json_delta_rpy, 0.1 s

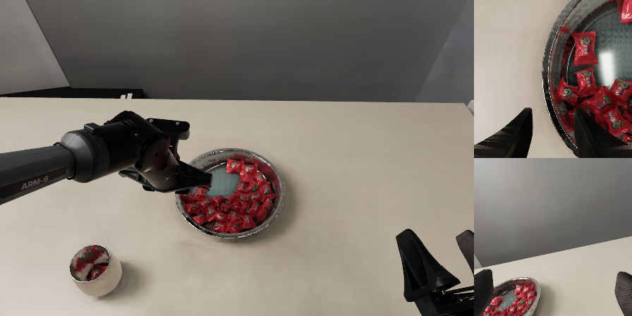R 182 -258 225, 98 19 1, 19 -92 -34, 100. L 369 116 79, 35 -4 -94, -12 -99 -1, 34. Camera 2 -6 581, 66 0 -75, 1 -100 1

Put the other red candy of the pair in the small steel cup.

{"left": {"position": {"x": 4.8, "y": -3.7, "z": -3.2}, "rotation": {"roll": 0.2, "pitch": 0.0, "yaw": 0.2}, "grip": 0.35}}
